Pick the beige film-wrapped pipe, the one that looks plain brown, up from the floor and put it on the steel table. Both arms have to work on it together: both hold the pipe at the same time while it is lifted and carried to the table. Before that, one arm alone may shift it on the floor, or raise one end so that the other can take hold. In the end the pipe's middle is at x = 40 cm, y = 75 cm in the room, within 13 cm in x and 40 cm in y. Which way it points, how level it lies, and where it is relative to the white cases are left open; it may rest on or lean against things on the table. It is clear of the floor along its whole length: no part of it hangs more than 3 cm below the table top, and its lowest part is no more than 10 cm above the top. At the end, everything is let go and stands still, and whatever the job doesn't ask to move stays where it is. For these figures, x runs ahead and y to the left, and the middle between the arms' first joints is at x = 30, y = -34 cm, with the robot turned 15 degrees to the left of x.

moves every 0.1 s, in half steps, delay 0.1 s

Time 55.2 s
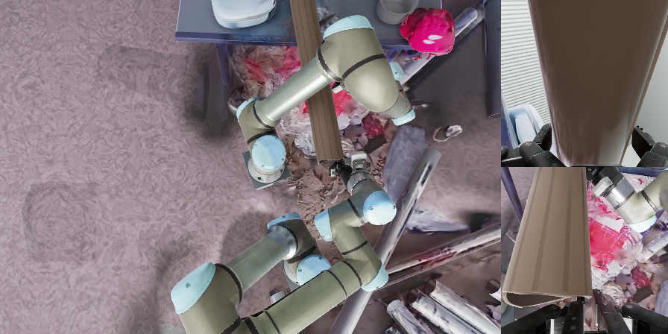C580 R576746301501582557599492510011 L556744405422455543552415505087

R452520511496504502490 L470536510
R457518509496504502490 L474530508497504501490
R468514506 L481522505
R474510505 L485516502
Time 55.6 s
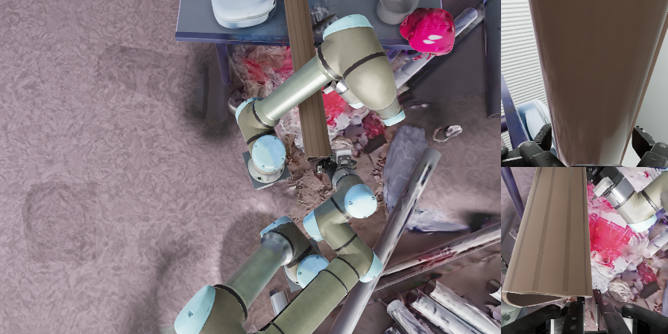C580 R568749303502583556599492507011 L551750408423456546553415506087

R486506501 L491510499
R493504500 L497506498
L499504497
L499502497
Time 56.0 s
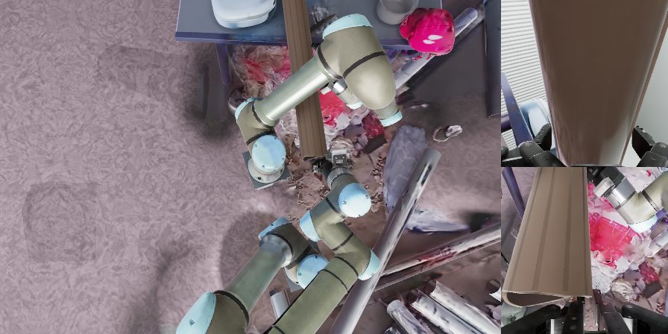C580 R567750303502583556599493507011 L550750408423456546553415506087

L499502497
L499502497
L499502497
L499502497
L499504497500500500514
L499506497
L502508497
L502508497
L504508498
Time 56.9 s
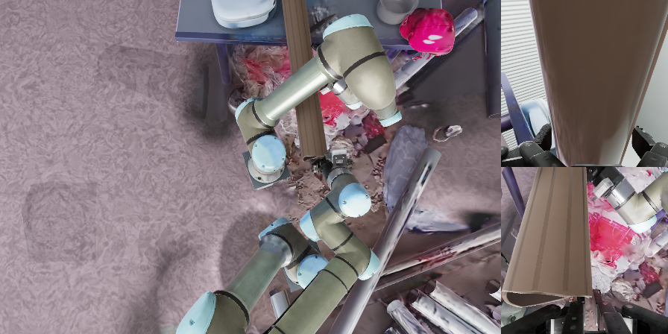C580 R567750303502583556599493507011 L550751408423456547553415506087

L505508499
L508508498
L508508498
L514510499
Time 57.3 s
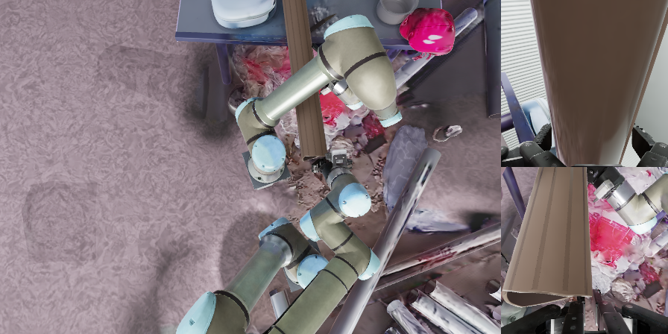C580 R567750303502583556599493507011 L551752407423455546553415506087

L522512502
L540512503502500489500
L555512502503500476500
R498506499 L559504503504498463500
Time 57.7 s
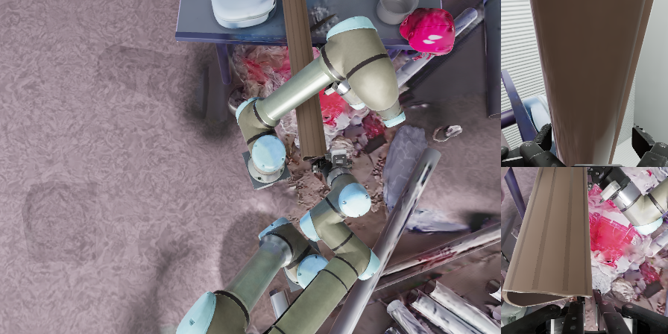C580 R567750303502583556599493507011 L558753408421460546548413506087

R500512500 L555494502504498458500
R500514500 L547490503503498455500
R502512501 L545492503503500455500
R500508500 L534496502504500463500
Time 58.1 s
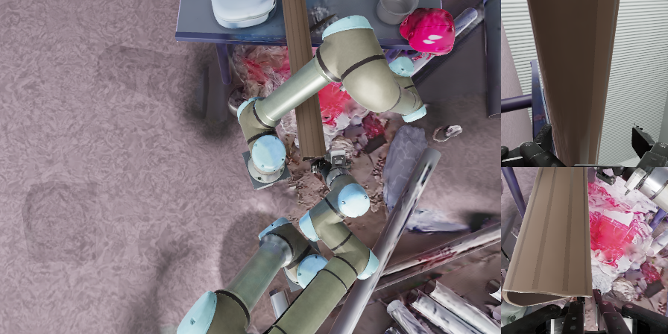C580 R566752303502583556599493507011 L566752408413478545527404505087

R500508500 L527498502503500472500
R500504500 L513500501502500485500
L509502501500500493500
L503504499
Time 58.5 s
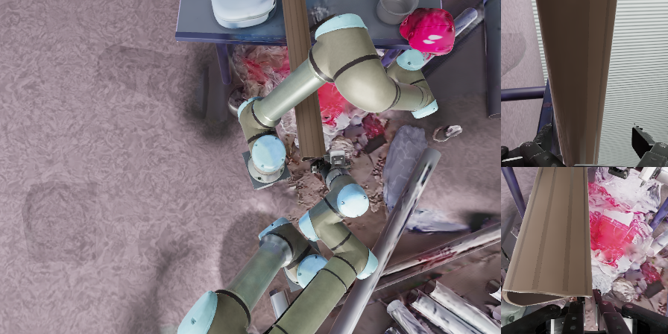C580 R566753303502583556599493507011 L570750409411491545512401504087

L503504499
L502504501
L502504501
L502504501
